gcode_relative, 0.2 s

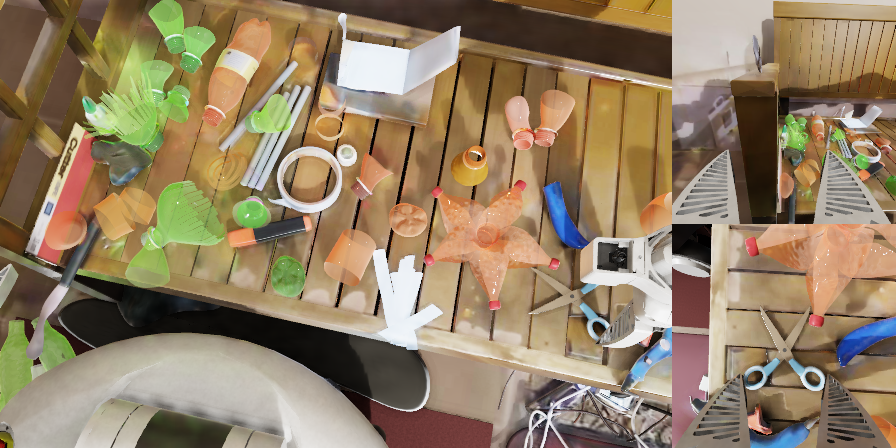R 502 -478 15, 0 -1 -100, 100 8 0, 104. L 341 264 206, 94 1 -35, 1 -100 0, 119. Camera 293 -155 809, 28 6 -96, 22 -98 0

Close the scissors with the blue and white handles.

T1 G91 G1 X0.2 Y-3.3 Z0.8 A0.0 B0.0 C0.0 S95.3
